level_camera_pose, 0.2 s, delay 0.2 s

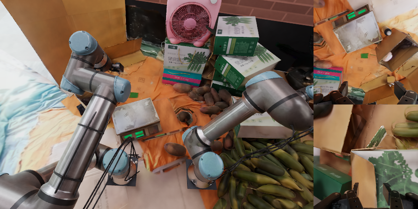R 873 959 644, 10 92 37, -3 38 -93, 50. L -216 604 582, 2 88 47, -100 0 5, 88. Camera 1211, 2 84 54, 100 -2 0
R718740411510592537497538407050 L446651395502588547400500505088

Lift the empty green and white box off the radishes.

R718742411510592537497538407050
